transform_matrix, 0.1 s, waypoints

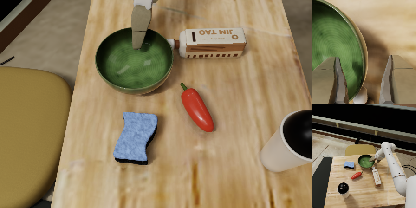R 734 -162 44, 18 34 -92, 3 -94 -34, 84. Camera 661 308 559, 2 -47 -88, -100 -6 0
matrix: 0.984 0.028 0.176 0.734 -0.034 -0.939 0.342 -0.162 0.174 -0.343 -0.923 0.044; gripper: 0.084

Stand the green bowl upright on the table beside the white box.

matrix: 0.984 0.032 0.175 0.735 -0.031 -0.938 0.346 -0.162 0.175 -0.346 -0.922 0.043; gripper: 0.042
